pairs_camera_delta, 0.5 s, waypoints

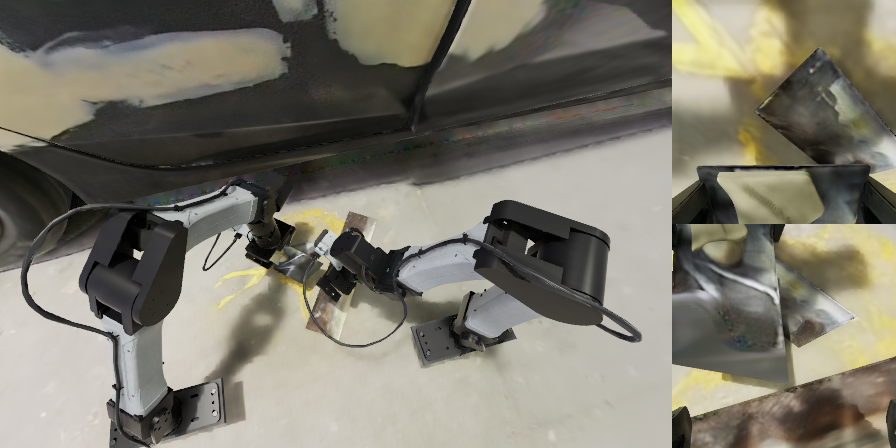R -13 100 749, -53 3 85, 55 -75 37, 97. L -150 77 789, 6 52 85, 48 -76 43, 73. Camera 822, 0 -45 -89

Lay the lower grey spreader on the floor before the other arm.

R: position x=+0 y=+0 z=+0 grip=+1 | L: position x=-213 y=+56 z=+0 rotation rx=+1.9 ry=-17.1 rz=-34.6 grip=-6
